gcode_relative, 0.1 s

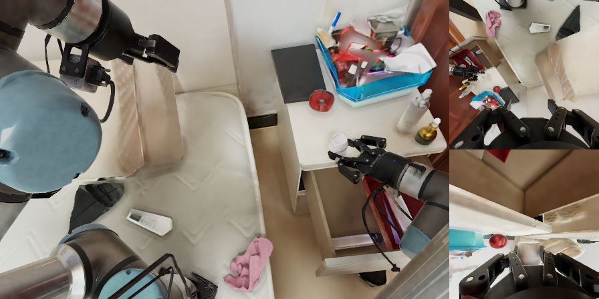R 507 -38 54, 39 87 -30, -92 40 -4, 52. L 374 316 414, 47 1 -88, 0 100 1, 87. Camera 66 5 752, 43 31 -85, 35 -92 -16

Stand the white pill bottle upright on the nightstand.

T1 G91 G1 X1.6 Y1.0 Z-2.0 A0.3 B0.1 C0.0 S11.7
